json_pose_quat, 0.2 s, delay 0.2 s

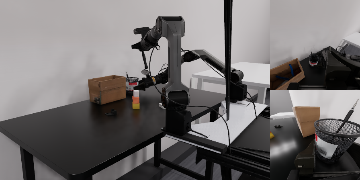R 558 -62 45, 44 87 -21, 89 -45 0, 82. L 439 -10 301, 77 -58 -27, -57 -81 10, 7. Camera -480 1046 392, 66 -72 -24, -73 -68 1
{"right": {"position": [0.558, -0.062, 0.045], "rotation": [0.329, -0.662, -0.407, -0.536], "gripper": 0.082}, "left": {"position": [0.439, -0.010, 0.301], "rotation": [0.221, 0.769, -0.213, 0.561], "gripper": 0.007}}

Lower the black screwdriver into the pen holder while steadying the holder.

{"right": {"rotation": [0.329, -0.662, -0.408, -0.536], "gripper": 0.070}, "left": {"position": [0.487, -0.047, 0.294], "rotation": [0.266, 0.678, -0.263, 0.633], "gripper": 0.000}}
